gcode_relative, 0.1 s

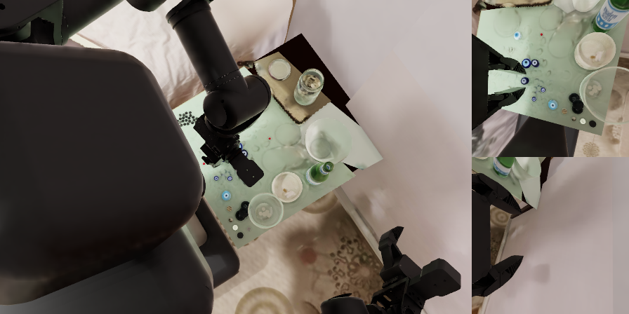R 469 -337 159, 78 22 -59, 27 -96 0, 94. L 205 81 30, 0 1 -100, -98 -18 0, 33. Camera 137 -102 986, 10 17 -98, 85 -52 0

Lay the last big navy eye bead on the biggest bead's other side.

T2 G91 G1 X0.3 Y-0.2 Z-2.1 A0.0 B0.0 C0.0 S34.1
